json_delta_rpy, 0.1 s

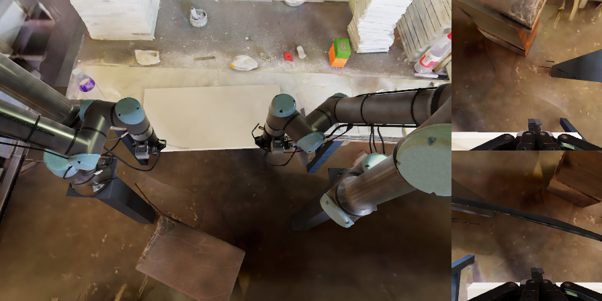R 150 -182 16, -1 0 -100, -9 100 0, 0. L 108 274 22, -1 0 -100, -9 100 0, 1. Camera -311 -25 1015, 41 1 -91, 4 -100 1

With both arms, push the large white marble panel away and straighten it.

{"right": {"position": {"x": 1.2, "y": 0.0, "z": 0.2}, "rotation": {"roll": 0.0, "pitch": -0.2, "yaw": -0.7}, "grip": 0.01}, "left": {"position": {"x": 5.8, "y": 0.1, "z": -0.1}, "rotation": {"roll": 0.0, "pitch": -0.1, "yaw": -0.7}, "grip": 0.00}}
